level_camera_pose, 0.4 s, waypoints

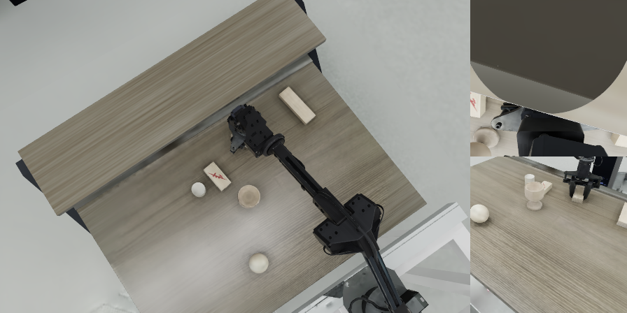R 24 921 218, 1 100 0, 59 -1 80, 29. Camera 934, 0 98 19, 100 0 0
R506730305501600500559499580029

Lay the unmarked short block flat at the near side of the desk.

R506721305501600500560499580019
